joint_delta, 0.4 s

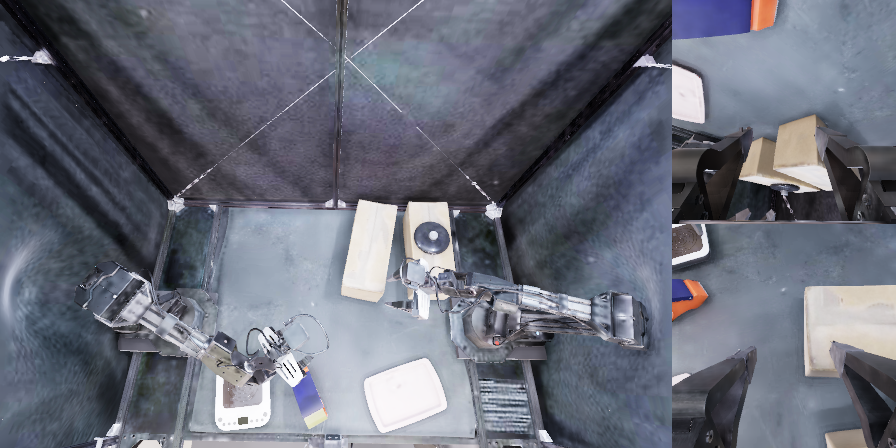R joints -17 -38 51 22 26 -23, 60 -148 225, 6 78 -62, 99 -12 -6, 59. L joints -28 -3 27 41 54 -93, -80 85 165, 35 -50 -79, 75 65 -8, 57. Camera -176 11 1143, 43 -1 -90, 2 -100 2

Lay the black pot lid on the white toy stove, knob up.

R354477465572602336500 L381490522588543361497
